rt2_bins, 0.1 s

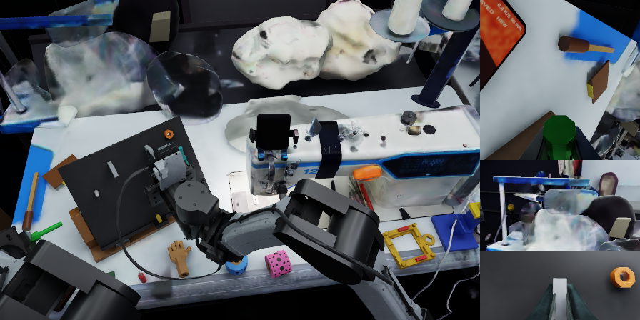R 396 225 173, 90 43 7, 43 -90 0, 8. L 281 491 85, 72 7 -69, 64 31 70, 17. Camera -95 109 820, 58 -7 -81, -13 -99 0

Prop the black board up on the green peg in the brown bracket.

0 127 128 129 129 127 128 244 128 127 128 128 128 127 255
